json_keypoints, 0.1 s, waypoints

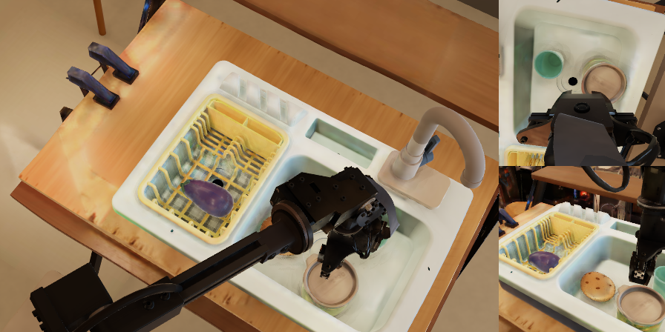R 286 -149 95, -1 -3 -100, -99 -12 2, 24. Camera 52 -165 790, 36 20 -91, 48 -87 0
{"arm": {"points": [287.8, -145.7, 214.7, 308.1, -146.4, 94.4, 264.6, -151.7, 95.0]}}

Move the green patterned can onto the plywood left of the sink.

{"arm": {"points": [286.5, -161.0, 214.7, 307.0, -160.9, 94.4, 263.4, -166.0, 95.0]}}
